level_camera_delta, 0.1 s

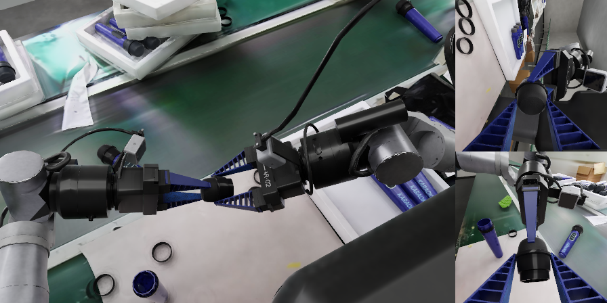R -18 539 246, -94 30 -13, -13 0 99, 51. L -43 539 243, 97 21 16, 20 -98 3, 43. Camera 751, 0 86 51, 100 0 0

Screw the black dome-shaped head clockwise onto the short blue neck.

R500499500500500500460 L501501500500500500457
